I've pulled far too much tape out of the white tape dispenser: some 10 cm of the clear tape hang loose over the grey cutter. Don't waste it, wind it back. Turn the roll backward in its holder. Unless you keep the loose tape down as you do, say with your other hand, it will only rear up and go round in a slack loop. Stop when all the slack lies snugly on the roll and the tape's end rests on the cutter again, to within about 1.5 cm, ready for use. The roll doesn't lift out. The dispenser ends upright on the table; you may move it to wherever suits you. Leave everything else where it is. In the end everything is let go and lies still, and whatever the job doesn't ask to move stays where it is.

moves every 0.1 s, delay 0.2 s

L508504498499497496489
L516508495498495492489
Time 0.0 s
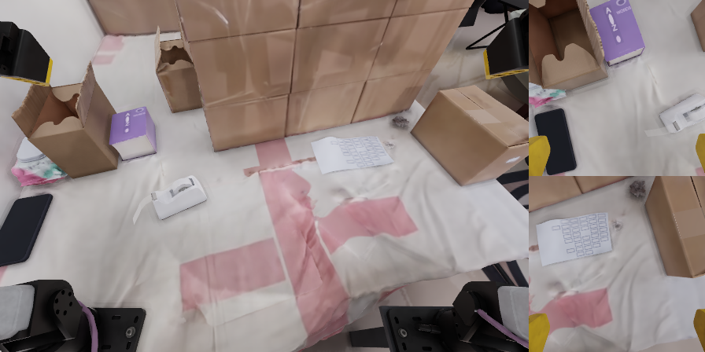C553 R590542325501588548600500500094 L410544322498589546600501502095

L529517491497489485472
L539522487497485479477
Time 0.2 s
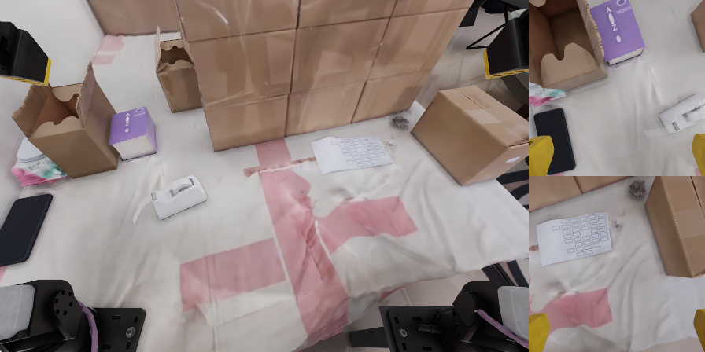C553 R590542325501588548600500500094 L411544322498589546600500503087

L546531484497481472460
L548537485497477468471
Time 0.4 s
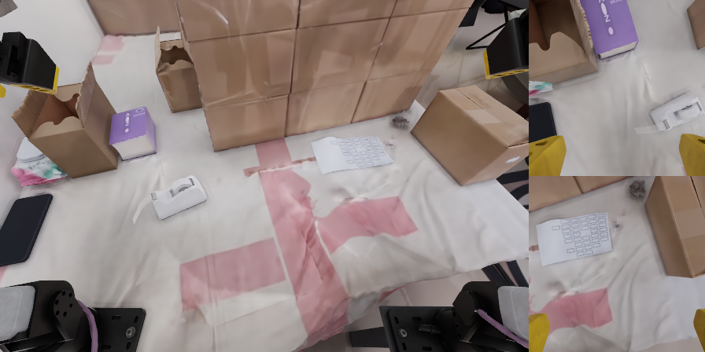C553 R590542325501588548600500500094 L415549321502590543600494508068

L546546489496475466461
L544550494496474465475
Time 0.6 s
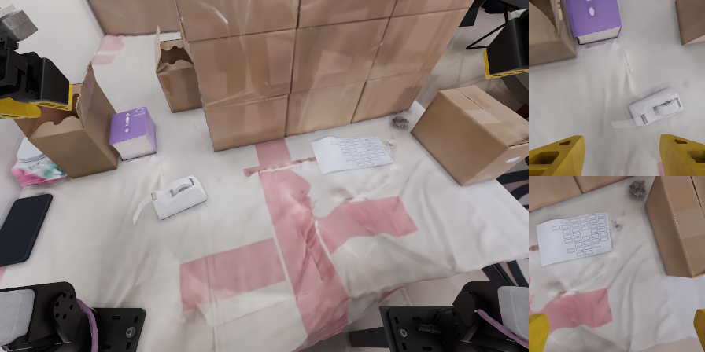C553 R590542325501588548600500500094 L422555318509591540597483517041

L538554499497475466479
L534555502499476466492
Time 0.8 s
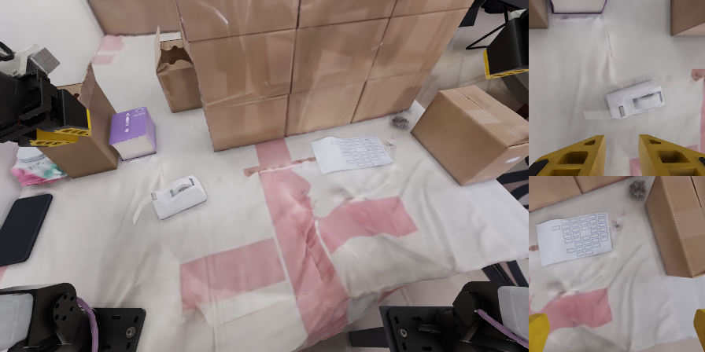C553 R590542325501588548600500500094 L428565314519591537591470529015

L527548506501479470500
L523539509503482474500
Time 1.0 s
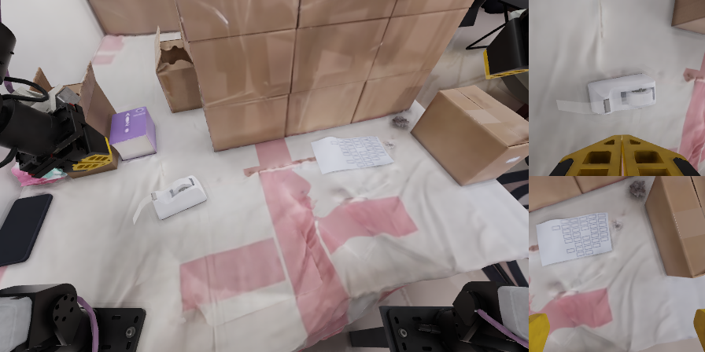C553 R590542325501588548600500500094 L433577312527589536581458542000

L517523513505487480500
L513514513505490484500
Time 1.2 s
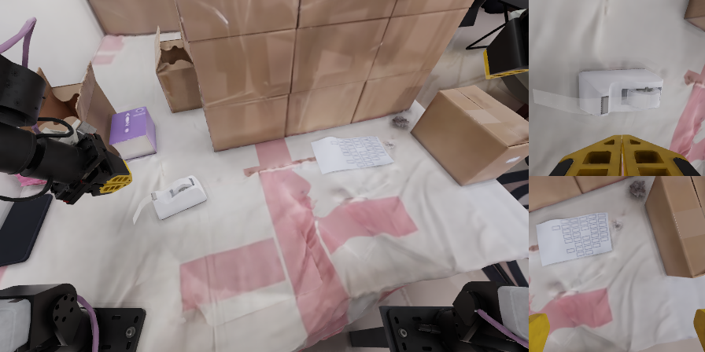C553 R590542325501588548600500500094 L437587310535586536569450552000

L509502512506494489500
L507496509505497493500
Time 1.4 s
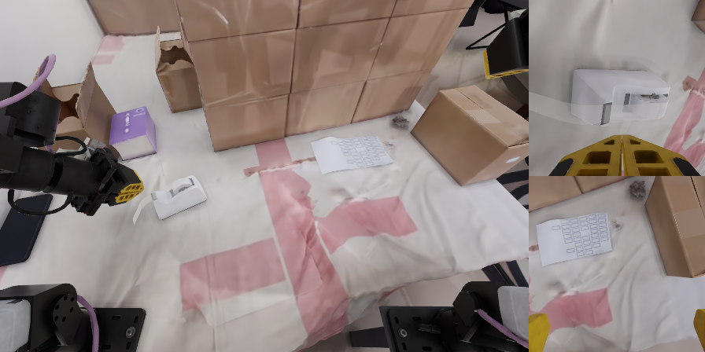C553 R590542325501588548600500500094 L439593310539583539561445557000

L505493506504499495500
L504494503502500497500
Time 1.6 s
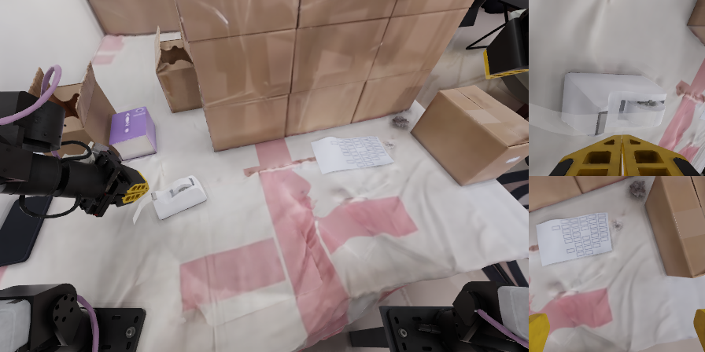C553 R590542325501588548600500500094 L440595312542581542556441558000

L504496500501500497500
L504496499
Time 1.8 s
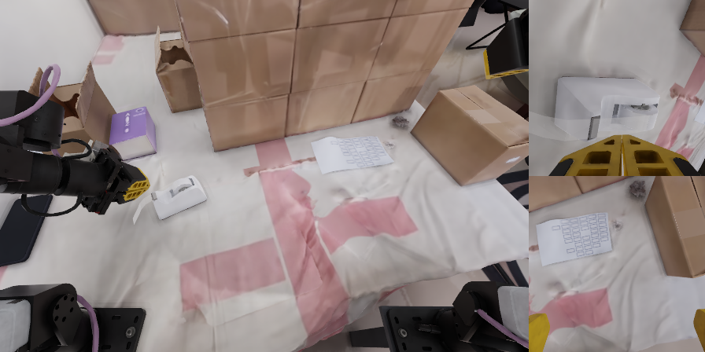C553 R590542325501588548600500500094 L440594313542579544555439557000

L502497500
L502498499
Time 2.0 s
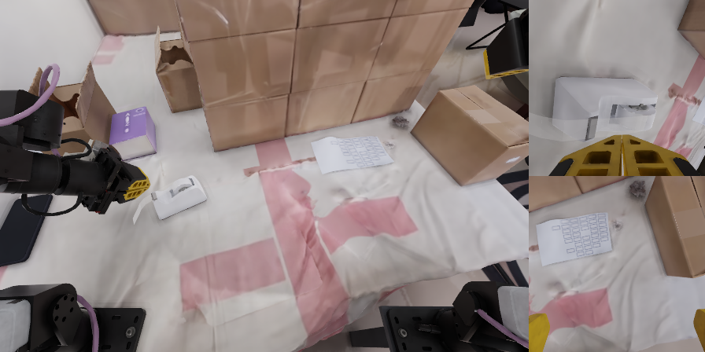C553 R590542325501588548600500500094 L440594313543579544554439557000

hold
hold
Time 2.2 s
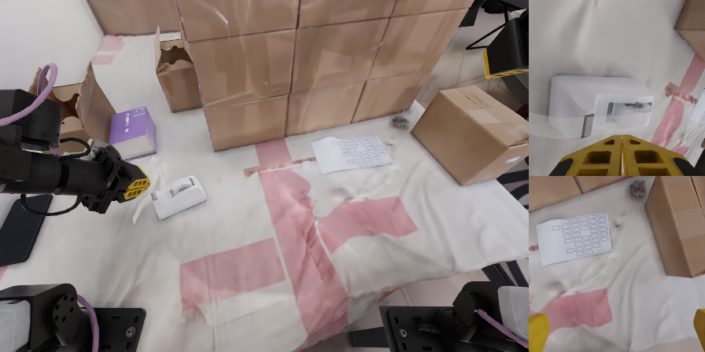C553 R590542325501588548600500500094 L441593313544578544554438557000

hold
hold
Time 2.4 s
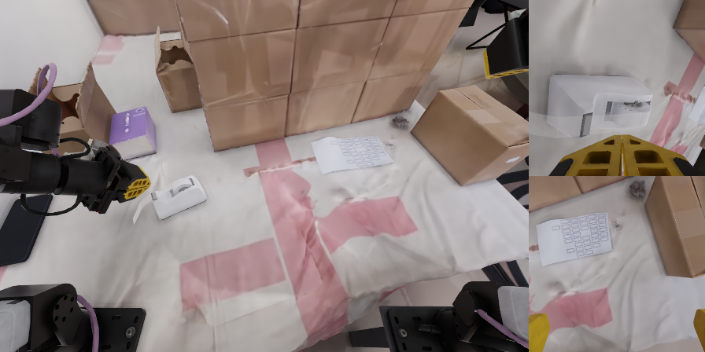C553 R590542325501588548600500500094 L441593313544578545553437557000

hold
L513492506500502500500
L527484511500503500500
L537483519
L536485528
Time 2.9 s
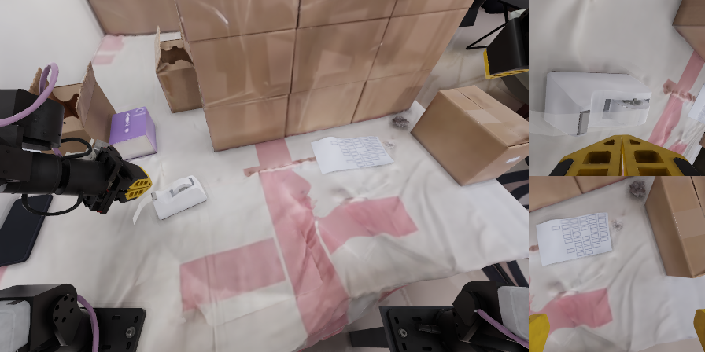C553 R590542325501588548600500500094 L444593313546578543554437556000

L522492525502495502500
L514499523502494502500
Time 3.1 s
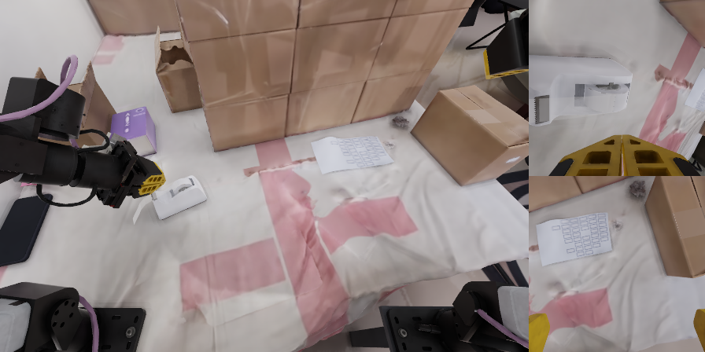C553 R590542325501588548600500500094 L451590314549578540557437553000

L511502522503494502500
L508506518503496502500
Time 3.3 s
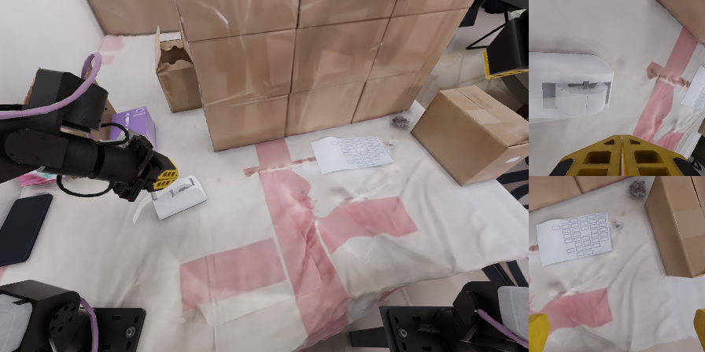C553 R590542325501588548600500500094 L455590316549578539557438554000

L503509514503496502500
L496511510504496501500
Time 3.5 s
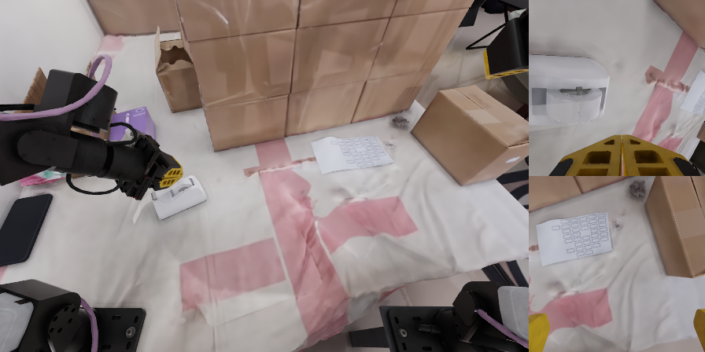C553 R590542325501588548600500500094 L457592318547579540556438555000

L494516505502497502500
L493519502
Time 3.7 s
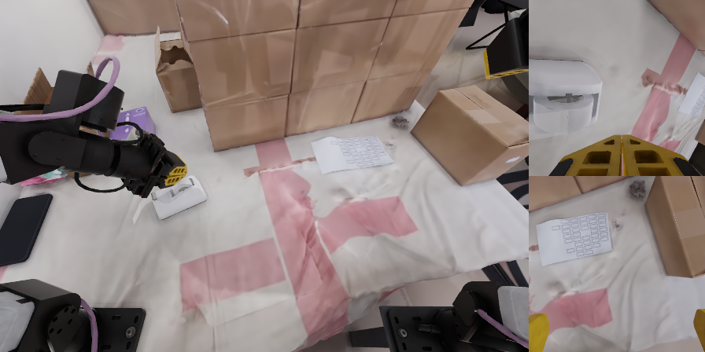C553 R590542325501588548600500500094 L458592320547578541555437555000

L494518503
L496518503
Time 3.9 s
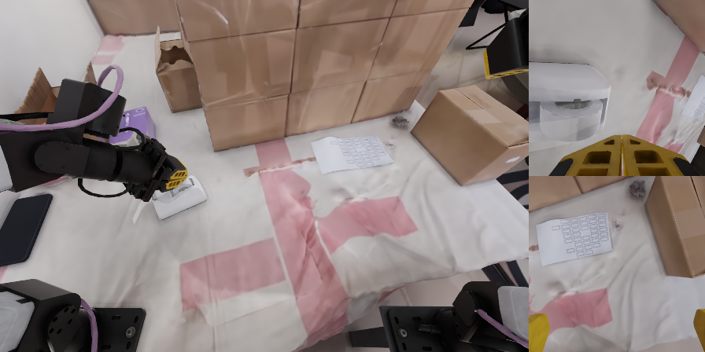C553 R590542325501588548600500500094 L458594319547578542555437555000

L497519503
L503517506
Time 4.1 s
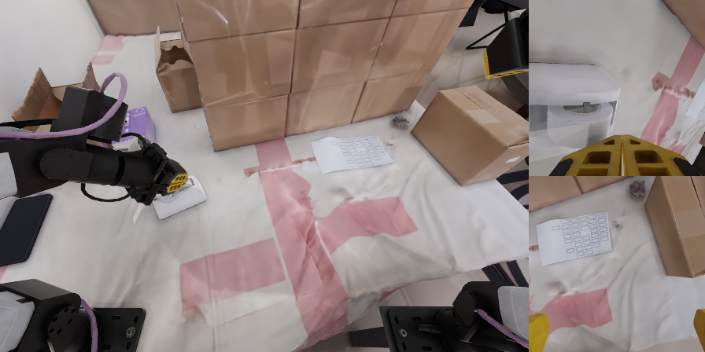C553 R590542325501588548600500500094 L457597319547578541555437555000

L508521505
L509520504498498503500
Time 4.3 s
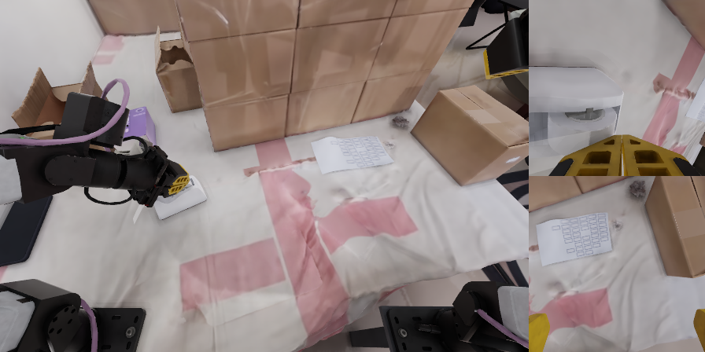C553 R590542325501588548600500500094 L458598319548576543554435553000

L508520502496497504500
L505520501494497505500
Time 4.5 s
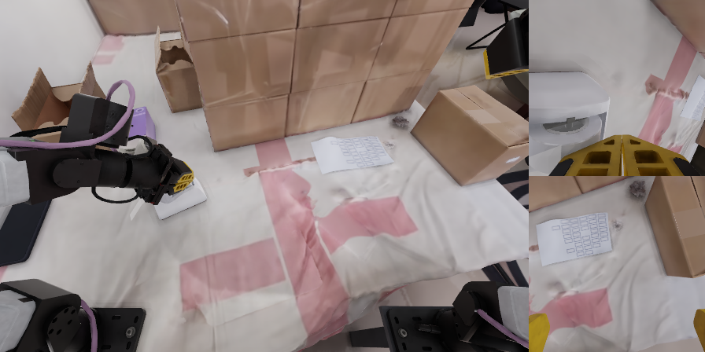C553 R590542325501588548600500500094 L461598322550574545554433551000

L504520501493496506500
L499512500493496506500
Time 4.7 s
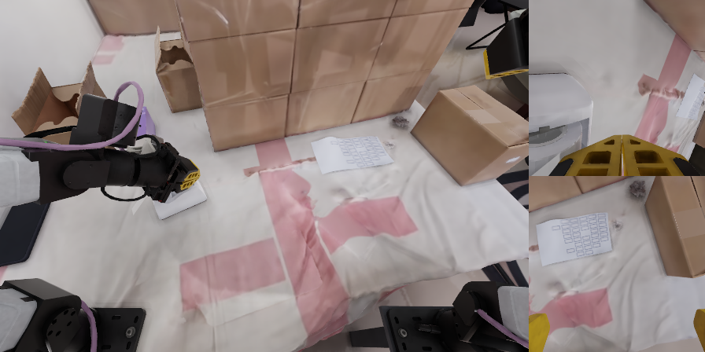C553 R590542325501588548600500500094 L463599323551572546553431549000

L493504500493496506500
L490494500494497506500
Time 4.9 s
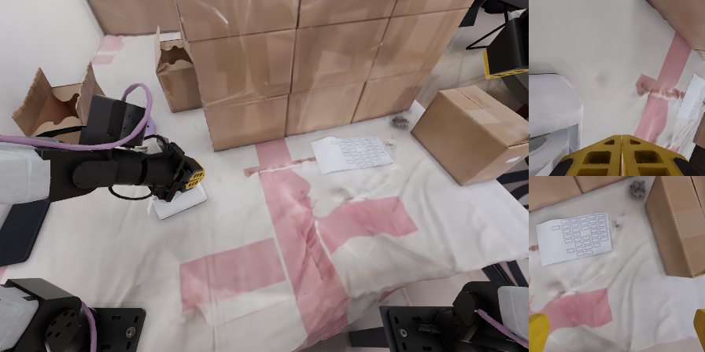C553 R590542325501588548600500500094 L465600324551573546554432550000

L489486502495497505500
L490480502498498504500
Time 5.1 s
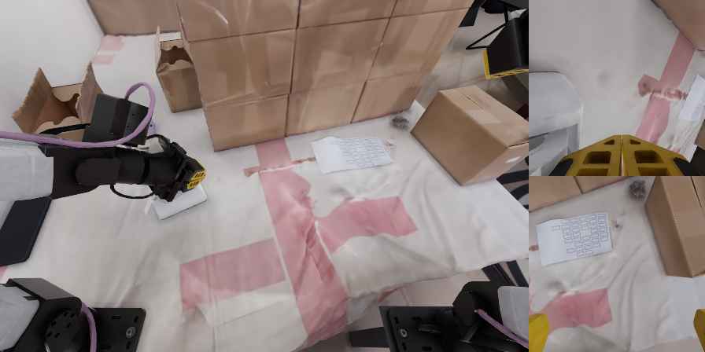C553 R590542325501588548600500500094 L465600323550575544554434552000

L490475502500498503500
L482481496501499503500
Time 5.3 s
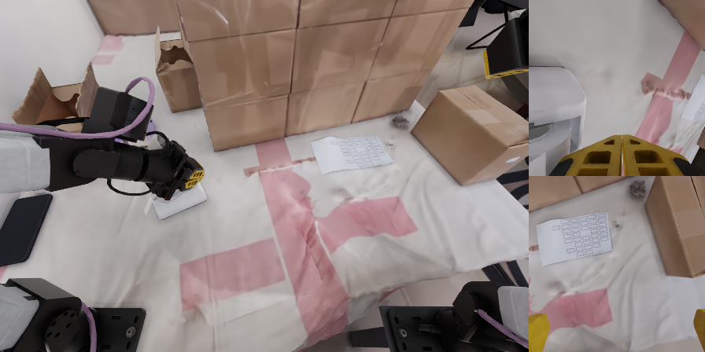C553 R590542325501588548600500500094 L465598323548577542554436554000

L473489491500499504500
L469499487500500504500
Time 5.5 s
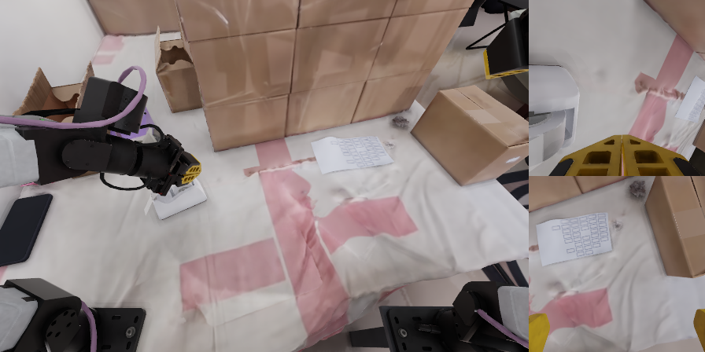C553 R590542325501588548600500500094 L463594323548577543554436555000

L472507484499501503500
L483516485498503503500
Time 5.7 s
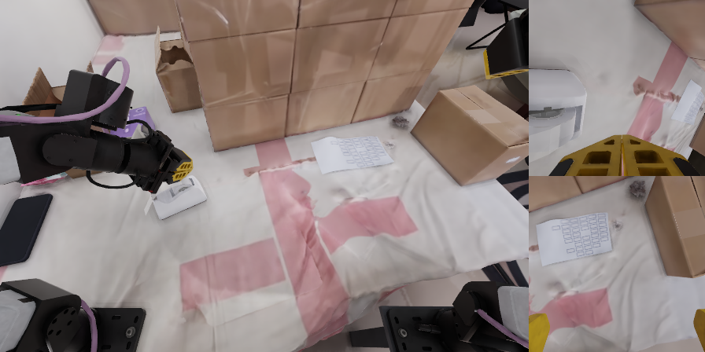C553 R590542325501588548600500500094 L459592323546576545553435555000

L491519490498503502500
L498518495499504502500
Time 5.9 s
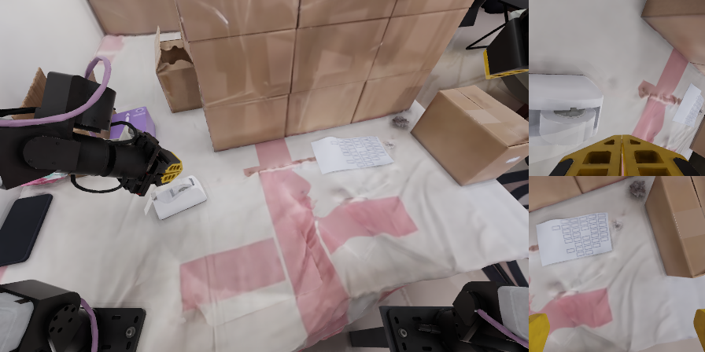C553 R590542325501588548600500500094 L455592321545577546552436556000

L500517499500503502500
L502517501
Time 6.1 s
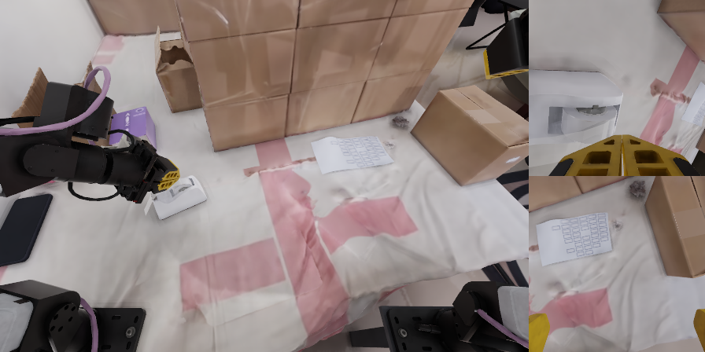C553 R590542325501588548600500500094 L454595319545578543553437557000

L503518501
L508517503
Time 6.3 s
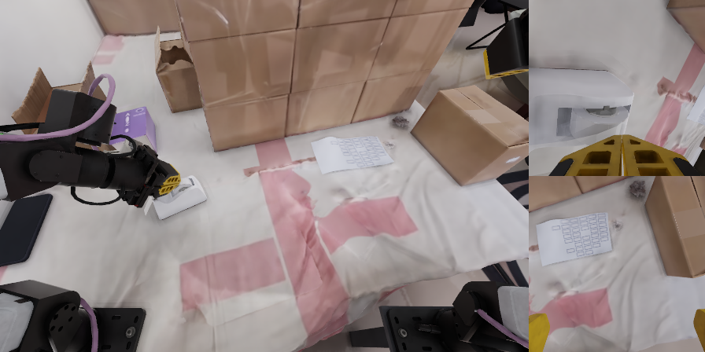C553 R590542325501588548600500500094 L454598318546578542554438557000

L511521503
L512521502497499503500
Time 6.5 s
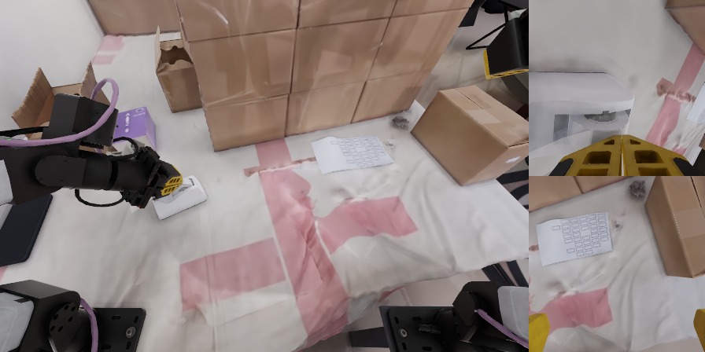C553 R590542325501588548600500500094 L455598319547576544554435554000

L509520501495498504500
L506520499494496505500
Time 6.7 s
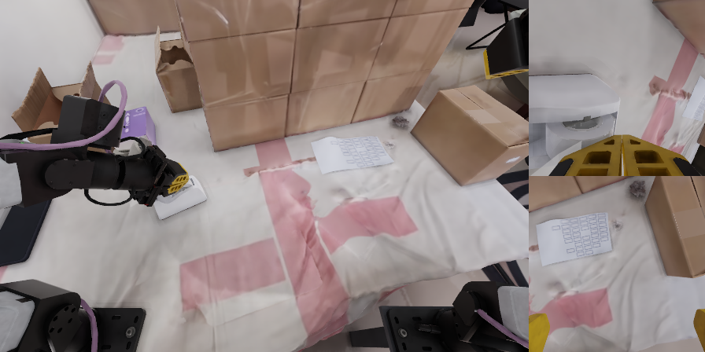C553 R590542325501588548600500500094 L457598320549574545554433551000

L505520499493496506500
L505520500492496506500
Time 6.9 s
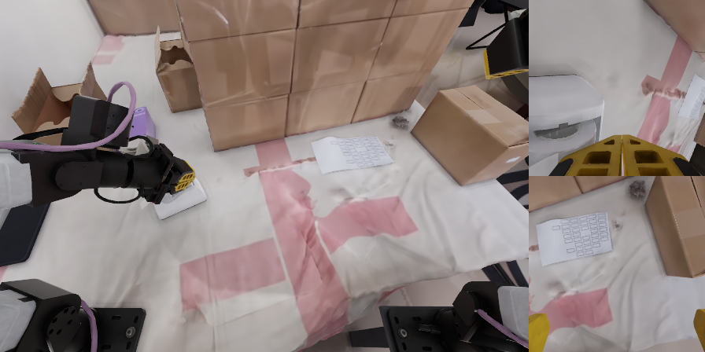C553 R590542325501588548600500500094 L460598322551573547554431549000

L505519500492496506500
L499512499492496506500
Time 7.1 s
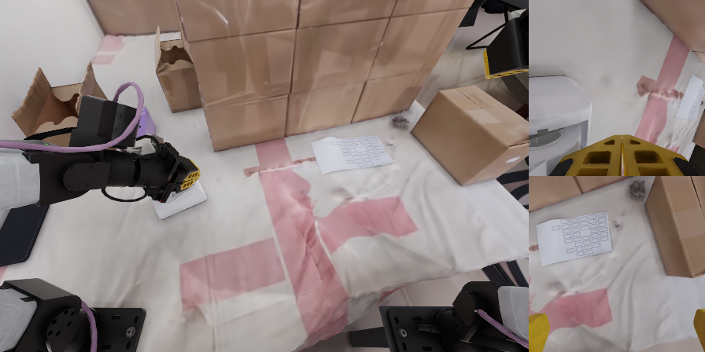C553 R590542325501588548600500500094 L463599323551572547554431548000

L493503499493496506500
L490494501494497505500
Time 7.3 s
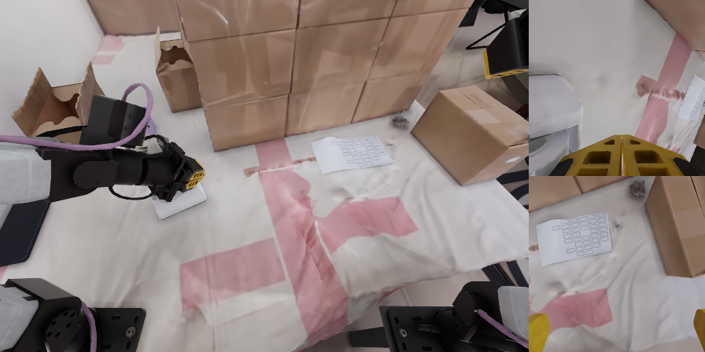C553 R590542325501588548600500500094 L465600324550573546554432549000

L489486502495497505500
L490480503498498504500
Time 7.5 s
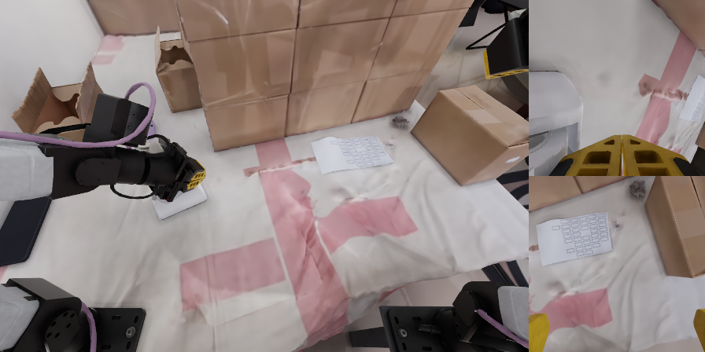C553 R590542325501588548600500500094 L465600323549575544554434552000

L491475502500498503500
L480481495501499503500
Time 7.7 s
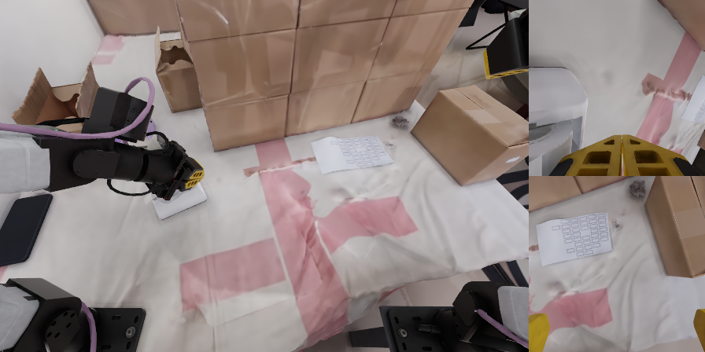C553 R590542325501588548600500500094 L464598323548577542555436554000

L469489489500499503500
L461499483500500503500
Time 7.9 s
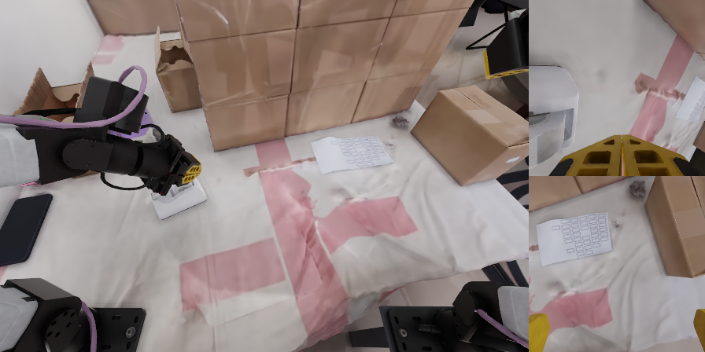C553 R590542325501588548600500500094 L463594323547577543554436555000

L460508476499502503500
L463518472497504503500
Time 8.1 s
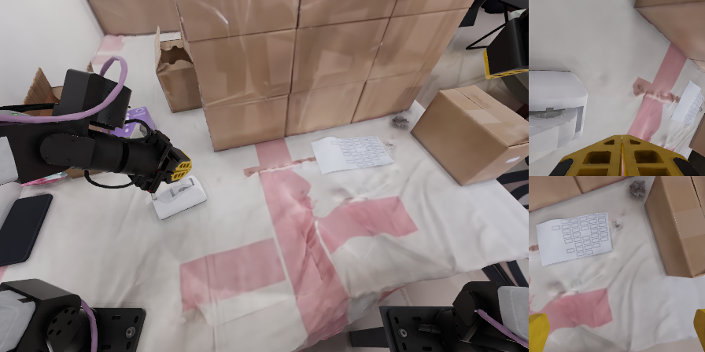C553 R590542325501588548600500500094 L458591323546576546552435555000

L467519473497505503500
L475519478498506502500
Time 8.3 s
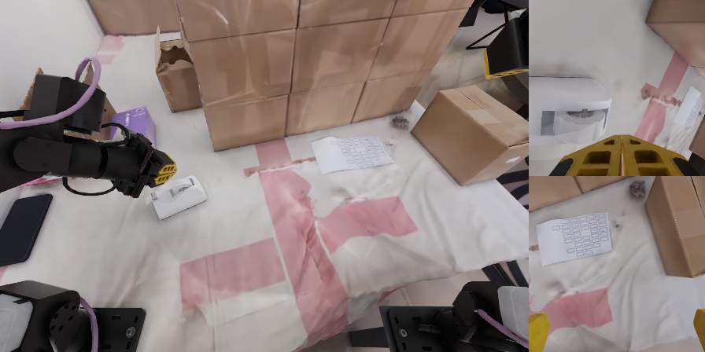C553 R590542325501588548600500500094 L451592320545576547551435556000

L482518482499506502500
L491517487500506501500
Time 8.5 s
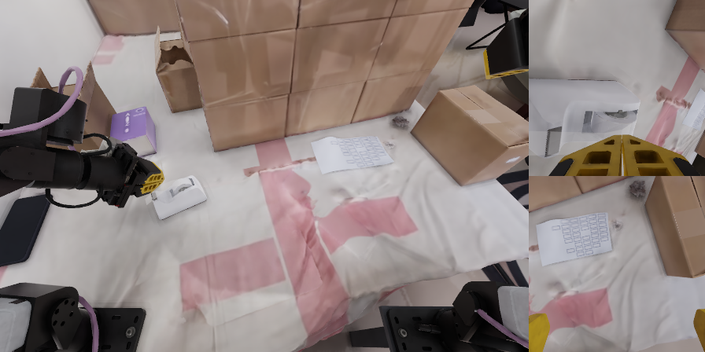C553 R590542325501588548600500500094 L445595316544577546551437558000

L496516491501506501500
L500514494501505501500
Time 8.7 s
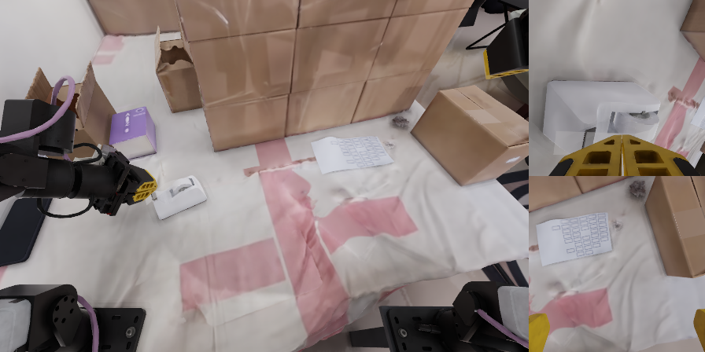C553 R590542325501588548600500500094 L442598314544578545552437558000

L501512498502503501500
L500500501502502501500
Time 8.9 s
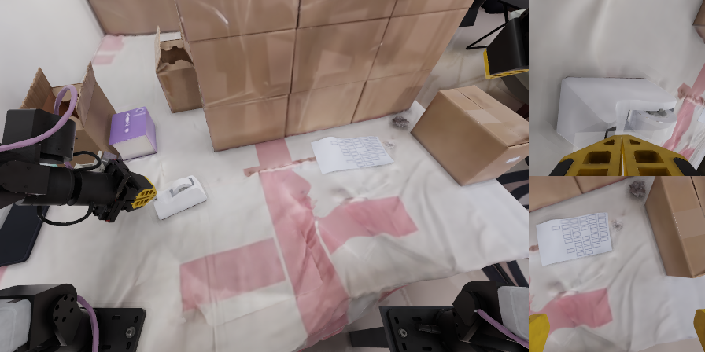C553 R590542325501588548600500500094 L442600312545578543553438557000

L497492500
L495479499
